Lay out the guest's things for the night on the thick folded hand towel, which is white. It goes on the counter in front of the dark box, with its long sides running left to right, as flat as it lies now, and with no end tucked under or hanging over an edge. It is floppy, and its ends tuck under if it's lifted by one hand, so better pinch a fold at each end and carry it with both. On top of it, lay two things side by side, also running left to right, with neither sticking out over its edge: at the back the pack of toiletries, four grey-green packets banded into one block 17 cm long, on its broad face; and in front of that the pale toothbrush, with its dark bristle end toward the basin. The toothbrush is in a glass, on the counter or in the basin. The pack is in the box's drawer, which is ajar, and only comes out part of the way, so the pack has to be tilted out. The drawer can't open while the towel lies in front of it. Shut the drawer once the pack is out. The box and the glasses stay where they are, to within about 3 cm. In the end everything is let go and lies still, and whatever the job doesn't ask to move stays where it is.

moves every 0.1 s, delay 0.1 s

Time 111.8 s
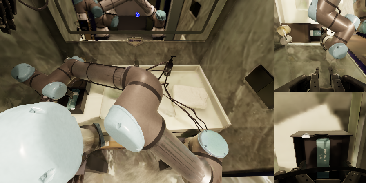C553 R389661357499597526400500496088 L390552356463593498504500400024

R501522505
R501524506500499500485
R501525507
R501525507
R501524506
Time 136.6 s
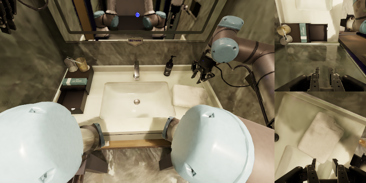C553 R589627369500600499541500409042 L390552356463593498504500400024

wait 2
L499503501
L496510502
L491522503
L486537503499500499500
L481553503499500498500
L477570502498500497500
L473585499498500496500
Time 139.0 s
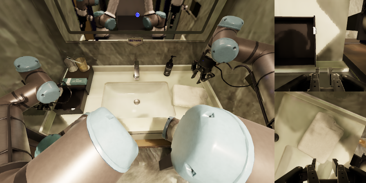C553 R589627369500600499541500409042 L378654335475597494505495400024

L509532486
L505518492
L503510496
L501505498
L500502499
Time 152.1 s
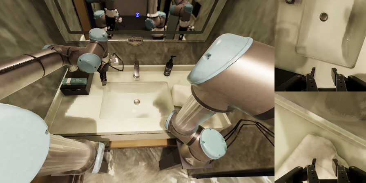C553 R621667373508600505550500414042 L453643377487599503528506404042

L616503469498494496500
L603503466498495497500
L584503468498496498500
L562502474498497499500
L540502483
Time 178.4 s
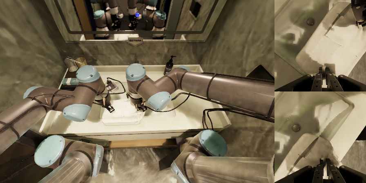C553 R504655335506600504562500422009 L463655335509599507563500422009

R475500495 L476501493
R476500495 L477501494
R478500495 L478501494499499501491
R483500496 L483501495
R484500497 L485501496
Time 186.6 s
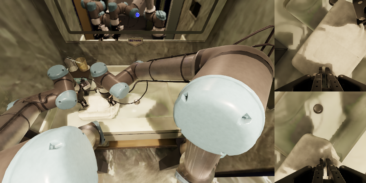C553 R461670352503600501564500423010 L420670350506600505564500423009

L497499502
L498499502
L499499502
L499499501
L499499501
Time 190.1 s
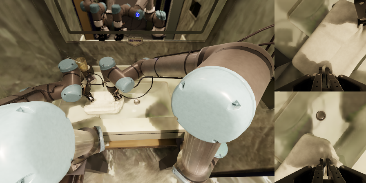C553 R468670362502600501565499424010 L427670360505600504565500424009

R500500509 L501500508
R500500508 L501499507
R500500508 L500499507500499500491
R500499507 L500499506
R500499507 L500499505
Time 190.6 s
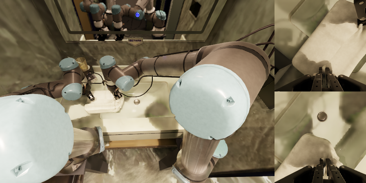C553 R468670365502600501566499424010 L427670362505600504566500424009

R500500506 L500500505
R500500506 L500500505
R499500506 L500500505
R499500506 L500500505
R499500505500499500491 L500499505
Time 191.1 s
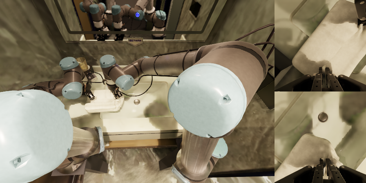C553 R468670366502600501566499425010 L427670364505600504566500425009

R500500505 L501499504
R500500505 L501499504
R500500505 L501499504
R500500506 L500500505
R500500505 L500500504
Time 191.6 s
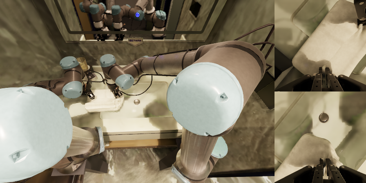C553 R468670367502600501566499425010 L427670365505600504566500425009

R500500504 L500500503
R500500503 L500500502
hold
hold
hold
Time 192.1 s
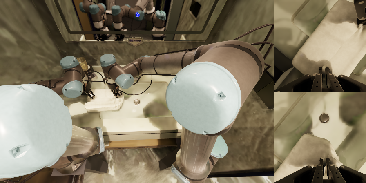C553 R468670368502600501566499425010 L427670365505600504566500425009

hold
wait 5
R499499503 L500500504
R499499507 L500499508
R499499511 L500499511
R499500513 L500499513
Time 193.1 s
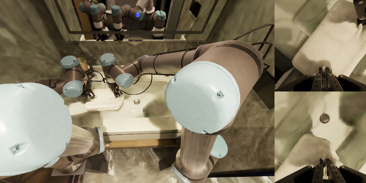C553 R468670369502600501566499425010 L427670366505600504566500425009

R499500513 L500500513
R499500512 L500500512
R500500510 L500500511
R500500509 L500500510
R500500509 L499500509
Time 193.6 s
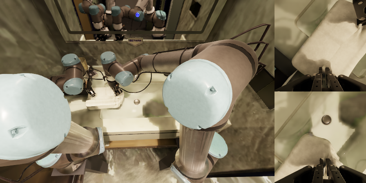C553 R468670373502600501566499425010 L427670370505600504566500425009

R499500508 L499500508
R499500508 L499500508
R499500507 L500500507
R500500507 L500500507
R500500506 L500500506
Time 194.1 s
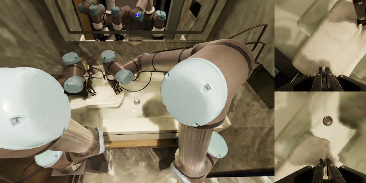C553 R468670375502600501566499425010 L427670372505600504566500425009

R500500505 L500500506
R500500505 L500500505
R500500505 L500500505
R500500505 L500500505
R499500504 L500500505
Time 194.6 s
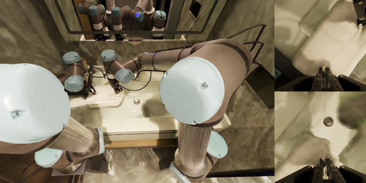C553 R468670377502600501566499425010 L427670374505600504566500425009

R499500504 L500500504
R499500504 L500500504
R500499504 L500499504
R500499504 L500499505
R500500505 L500500505
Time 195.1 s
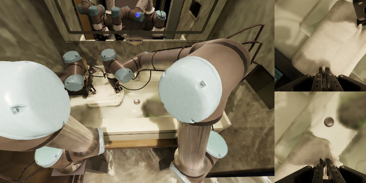C553 R468670378502600501566499425010 L427669375505600504566500425009

R500500504 L500500504
R500500503 L500500502
hold
hold
hold
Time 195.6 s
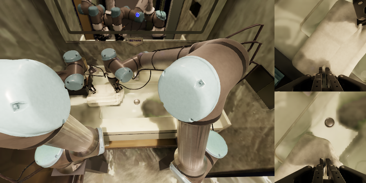C553 R468670379502600501566499425010 L427669376505600504566500425009

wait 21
R504500502500496500491 L504500497500495500491
R508501503500492500491 L509501493500492500491
R510501505500490500491 L512501491500490500491
R513500506500488500491 L516501488500487500491
R514500507500486500491 L517501487500486500491
R514500507500486500491 L518501487500486500491
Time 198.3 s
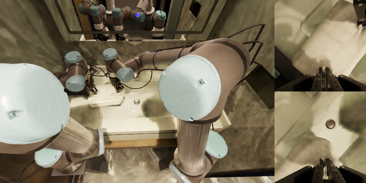C553 R470670380502600501573499431010 L430669374505600505573500431009

R514500507500485500491 L518501486500485500491
R514500508500485500491 L519501486500485500491
R513500508500485500491 L519501486500485500491
R513500508500485501491 L520501486500485500491
R512499507500485501491 L519501486500485500491
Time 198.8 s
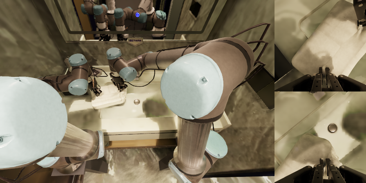C553 R474671382502600501581499442010 L435670370504600505582500442009

R511499507500485501491 L518501487500486500491
R509499506500487500491 L516501488500488500491
R508499506500488500491 L515501489500489500491
R507499505500489500491 L514501490500489500491
R506499505500490500491 L513501491500490500491
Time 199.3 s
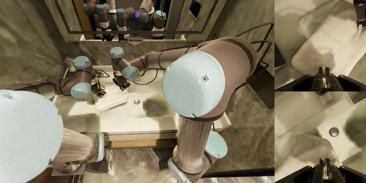C553 R477671384501600501589499454010 L440670367503600506589500454009

R506499504501491500491 L512501492500491500491
R505499504501492500491 L511501493500491500491
R505500504501492500491 L510501493500492500491
R504500503500494500491 L508500494500494500491
R504499503500494500491 L507500495500494500491
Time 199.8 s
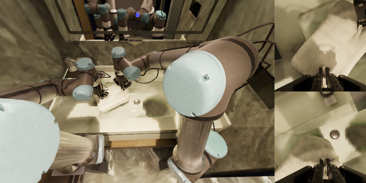C553 R479671385501600501593499463010 L444670364503600506593500463009

R503499503500495500491 L506500495500495500491
R503499502500495500491 L506500495500495500491
R503499502500495500491 L506501495500495500491
R503499502500496500491 L505501496500496500491
R502499502500496500491 L505501496500496500491
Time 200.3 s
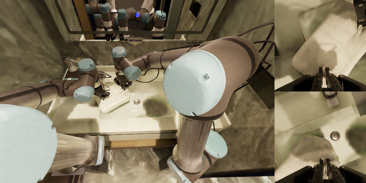C553 R480671385501600501595499468010 L446670363503600506595500468009

R502499502500496500491 L504501497500497500491
R502499502500497500491 L504500497500497500491
R502499502500497500491 L504500497500497500491
R502499502 L504500497500497500491
R502499501500497500491 L504500497500497501491
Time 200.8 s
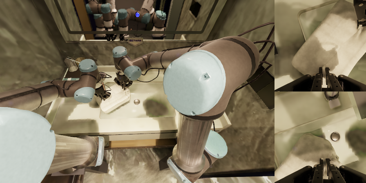C553 R480671386501600501596499471010 L447670362502600507596500472009

R501500501 L504501497
R501500501500497500491 L503501497500497501491
R501500501 L503501497
R501500501500497500491 L503501497500497500491
R501500501 L503501497
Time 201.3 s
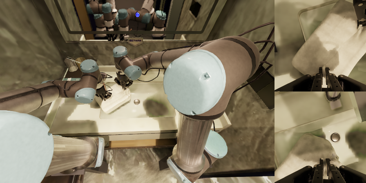C553 R481671386501600501597499474010 L448670362502600507597500474009

L503501497500497500491
L502500497
L502500498
hold
hold
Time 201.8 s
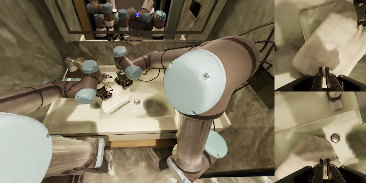C553 R481671386501600501597499476010 L449670361501600507597500477009

hold
hold
hold
hold
hold
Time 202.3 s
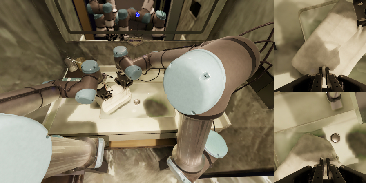C553 R481671386501600501597499476010 L449670361501600507597500477009

hold
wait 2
R501500500505499504491 L500500500504500504491
R501500500509499508491 L500500499509500508491
R501499500510499509491 L500500499510500508491
R502499499513499511491 L501499499513500510491
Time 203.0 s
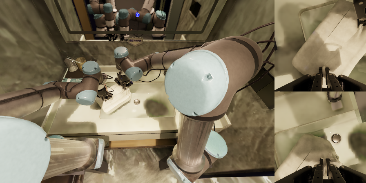C553 R481671386499600505597503476010 L449670361499600509597504477009

R502499499515500512491 L501499499515500512491
R502499499513500511491 L501499500513500510491
R502499499514500512491 L501499500515500512491
R502499499515500513491 L502499500516500513491
R501499499513500511491 L501499500513500510491
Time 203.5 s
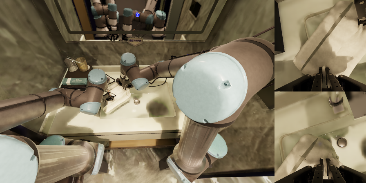C553 R481671386487597519596517478010 L449670361487596523596518478009

R501499499510500508491 L501499500510500507491
R501499499506500504491 L501499500506500504491
R501500500503500502491 L501500500503500502491
hold
hold
